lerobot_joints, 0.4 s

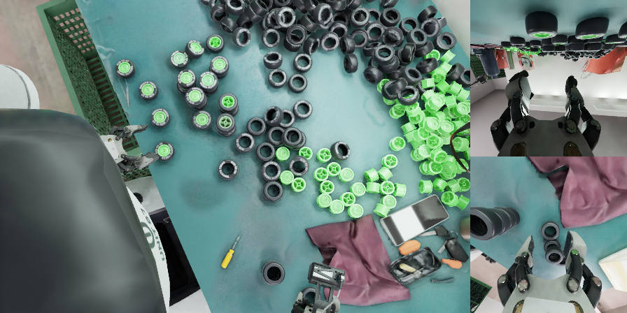R joints -71 -25 47 -113 -40 -9 56, 329 -251 71, 23 26 -94, 77 -64 1, 61. L joints 155 -96 -93 -113 -83 9 -30, 137 237 102, 92 -8 -38, 9 100 0, 67. Camera 227 -46 1029, 8 18 -98, 91 -43 0
{"right_j1.pos": -70.8, "right_j2.pos": -24.8, "right_j3.pos": 47.3, "right_j4.pos": -112.8, "right_j5.pos": -39.6, "right_j6.pos": -8.6, "right_j7.pos": 55.7, "right_grip.pos": 51, "left_j1.pos": 154.8, "left_j2.pos": -95.5, "left_j3.pos": -93.1, "left_j4.pos": -112.5, "left_j5.pos": -82.9, "left_j6.pos": 9.1, "left_j7.pos": -30.3, "left_grip.pos": 56}

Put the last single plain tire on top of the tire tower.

{"right_j1.pos": -71.0, "right_j2.pos": -26.2, "right_j3.pos": 46.4, "right_j4.pos": -110.3, "right_j5.pos": -41.1, "right_j6.pos": -9.4, "right_j7.pos": 54.3, "right_grip.pos": 51, "left_j1.pos": 154.8, "left_j2.pos": -95.5, "left_j3.pos": -93.1, "left_j4.pos": -112.5, "left_j5.pos": -82.9, "left_j6.pos": 9.1, "left_j7.pos": -30.3, "left_grip.pos": 56}
